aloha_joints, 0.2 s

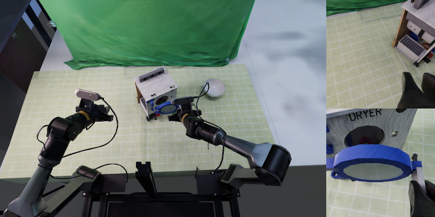R joints 52 78 -49 -53 35 73, 283 -93 171, 69 13 -71, 21 -98 2, 7. L joints -21 46 -56 3 56 -4, 227 222 285, 68 -24 -69, -30 -95 3, 18. Camera -136 -10 934, 49 0 -87, 1 -100 0
[-0.375, 0.811, -0.985, 0.059, 0.973, -0.074, 0.18, 0.904, 1.357, -0.856, -0.931, 0.610, 1.271, 0.07]

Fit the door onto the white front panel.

[-0.375, 0.811, -0.985, 0.059, 0.973, -0.074, 0.18, 0.882, 1.406, -0.890, -0.907, 0.588, 1.262, 0.00]
